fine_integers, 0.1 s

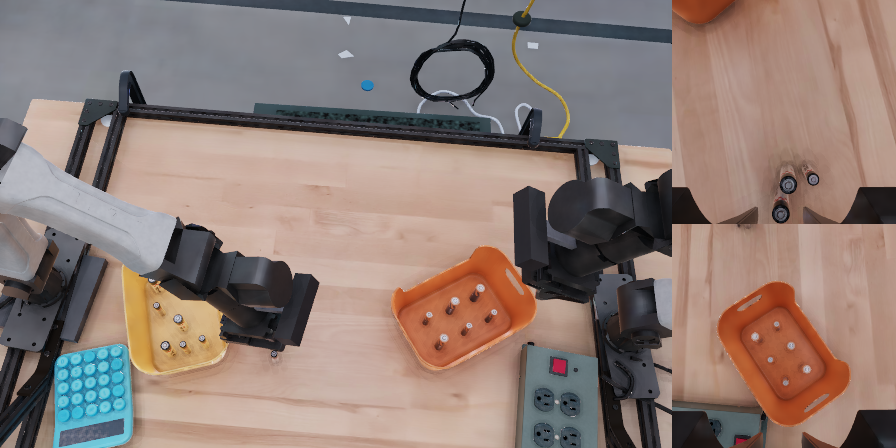R 6 -280 194, 1 46 -89, 100 -3 0, 33. L -46 110 49, -9 -44 -89, -98 20 0, 38. Camera -307 -7 967, 44 1 -90, 7 -100 2
627,-27983,19423,-19914,-19284,-4787,3254,-4563,11042,4852,17399,-21305,4101,3807

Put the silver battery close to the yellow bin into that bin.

629,-27998,19422,-19914,-19295,-4781,3212,-4654,10758,4863,17382,-21204,4212,3831
